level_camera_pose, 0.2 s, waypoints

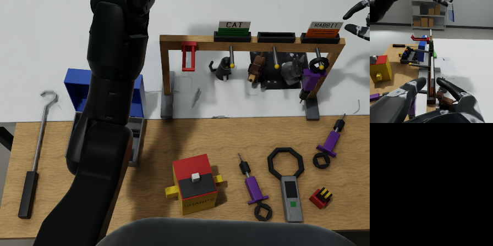R 306 584 508, -96 29 4, 2 -4 100, 15, tips 8 109 156, 7 146 172, 0 109 113, -18 110 112, -34 114 112. L 13 512 574, 67 69 29, -2 -37 93, 3, tips 15 102 165, 16 132 170, 13 100 115, 31 105 113, 47 106 109. Camera 872, 0 89 45, 100 0 0
R577646377404529504502496600015t500500500i500500500m500500500r500500500l500500500 L503628393567569529498463593003t500500500i500500500m500500500r500500500l500500500

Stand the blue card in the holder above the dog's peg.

R577646377404528504502495600020t500501500i500499500 L512626393566567533497458591000
